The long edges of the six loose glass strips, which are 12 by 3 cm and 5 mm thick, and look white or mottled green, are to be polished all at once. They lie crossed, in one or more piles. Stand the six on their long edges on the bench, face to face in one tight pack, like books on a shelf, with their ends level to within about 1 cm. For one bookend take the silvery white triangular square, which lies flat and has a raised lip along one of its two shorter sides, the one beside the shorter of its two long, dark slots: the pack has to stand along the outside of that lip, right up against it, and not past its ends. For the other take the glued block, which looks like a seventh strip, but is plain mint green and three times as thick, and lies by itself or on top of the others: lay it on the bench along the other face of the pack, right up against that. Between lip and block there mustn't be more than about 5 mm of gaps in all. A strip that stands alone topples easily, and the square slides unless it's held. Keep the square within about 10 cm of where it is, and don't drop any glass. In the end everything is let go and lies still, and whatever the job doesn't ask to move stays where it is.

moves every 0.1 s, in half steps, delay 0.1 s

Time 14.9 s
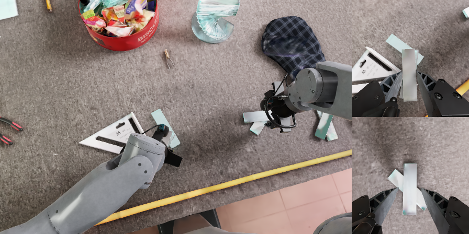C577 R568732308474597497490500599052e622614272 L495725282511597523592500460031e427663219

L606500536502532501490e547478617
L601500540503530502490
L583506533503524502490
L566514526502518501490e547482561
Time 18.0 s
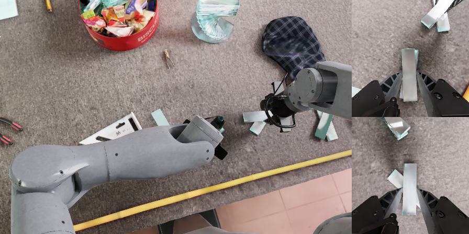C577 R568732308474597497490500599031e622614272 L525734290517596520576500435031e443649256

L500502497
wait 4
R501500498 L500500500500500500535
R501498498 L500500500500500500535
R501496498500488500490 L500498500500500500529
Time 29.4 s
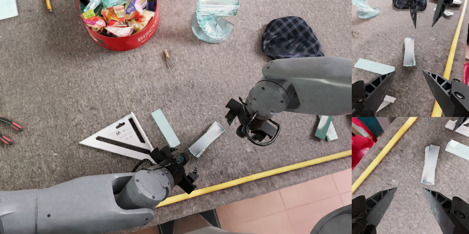C577 R550722294485597480419499558059e611607283 L510725274540582541572500431064e414638236

R623490527501482498500
R624492529504482498500e558508431
R622492525503484500500e552514432
R621492523503484500500
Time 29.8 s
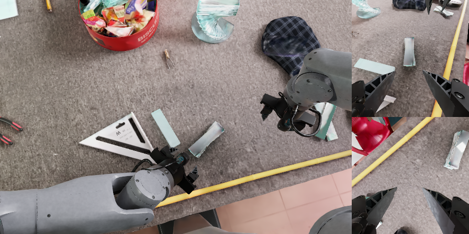C577 R574720299489597479410499544059e622607272 L510725274540582541572500431064e414638236

R623492524501482498500
R621494523501482498500
R616496523503484500500
R610498521503484500500
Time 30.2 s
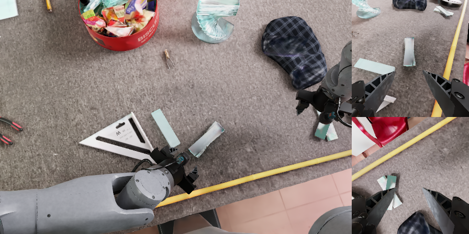C577 R598719304493598479404500529059e628609262 L510725274540582541572500431064e414638236

R586502516501488498500
R563506510501492498500
R532508504
R514510501
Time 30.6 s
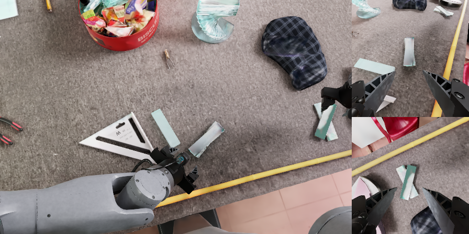C577 R614719307495598480402500521059e629610259 L510725274540582541572500431064e414638236

R504506498
R504504498
hold
hold
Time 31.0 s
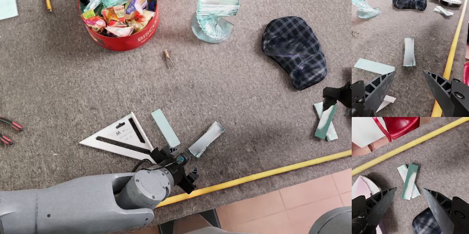C577 R615720307495598480402500521059e629610260 L510725274540582541572500431064e414638236

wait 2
R501508496
R502514494500498500500
R503530490498494499500
R504542488498492499500
R504546485498494499500
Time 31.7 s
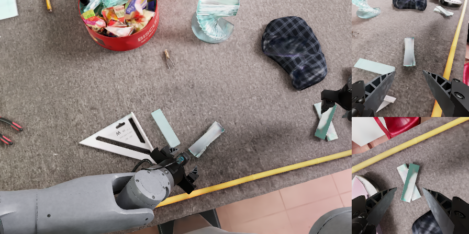C577 R615724307496598481402499518059e628610262 L510725274540582541572500431064e414638236

R505544486498496499500
R505536491
R502528494
R501518496
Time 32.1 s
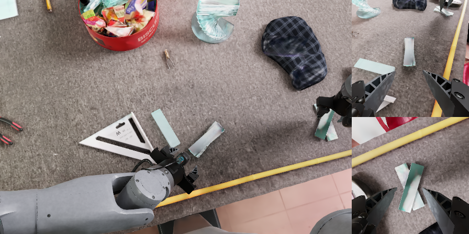C577 R615732305496598480401499516059e625611267 L510725274540582541572500431064e414638236

R502510497e488494519
R501504498e492494514
R502498504
hold
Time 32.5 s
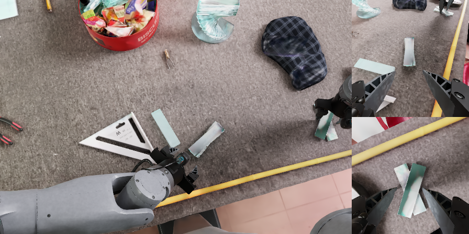C577 R615734304497598480401500516059e623610270 L510725274540582541572500431064e414638236

hold
hold
R500500500500500500460
R500500500500500500460
R500500500500500500460
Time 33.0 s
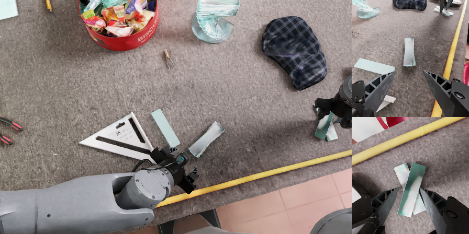C577 R615734305497598480401500516042e623610270 L510725274540582541572500431064e414638236

R500500500500500500465
R500500500500500500466
R500500500500500500466
hold
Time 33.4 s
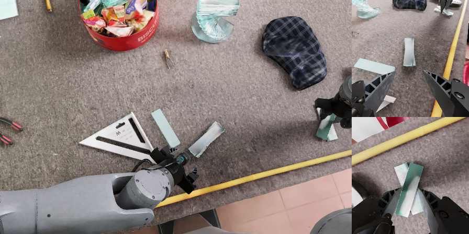C577 R615734305497598480401500516036e624610270 L510725274540582541572500431064e414638236

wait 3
R500496500
R500492500
R496478499
R491466498
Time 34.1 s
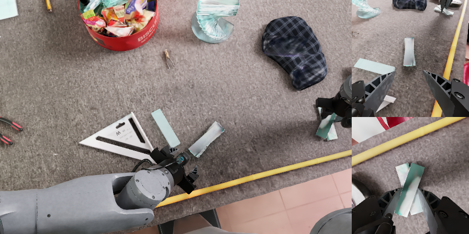C577 R616733305497598480401501516035e624610269 L510725274540582541572500431064e414638236

R468458498500504503490
R451456498500508503490
R420468496502514504490
R397478496503520502490
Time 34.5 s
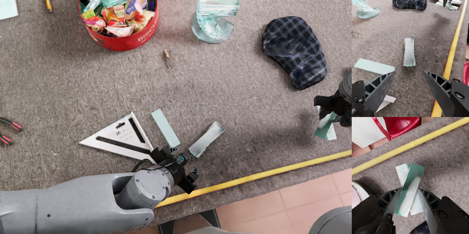C577 R609725303497598479402501520035e627608265 L510725274540582541572500431064e414638236

R380488489500524503490e479480534
R373494488499524502490e469478550
R376496488498524499490
R373498485500524500490
